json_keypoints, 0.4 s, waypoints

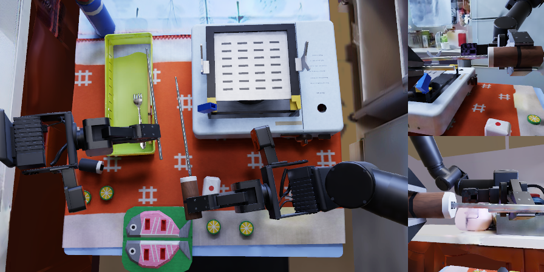R 224 41 200, -16 98 9, -2 9 -100, 30. L 358 127 199, 16 -94 -29, -4 28 -96, 5. Camera 230 11 843, 19 2 -98, 1 -100 -2
{"right": {"points": [242.5, -76.6, 189.4, 224.0, 39.2, 224.9, 223.1, 43.6, 175.2]}, "left": {"points": [338.4, 239.8, 233.9, 357.2, 130.0, 187.6, 358.2, 123.0, 211.3]}}

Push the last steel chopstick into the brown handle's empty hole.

{"right": {"points": [242.6, -76.6, 189.3, 223.8, 40.5, 210.0, 223.4, 42.3, 190.1]}, "left": {"points": [331.3, 214.5, 228.6, 350.5, 100.7, 194.3, 351.2, 96.7, 213.9]}}
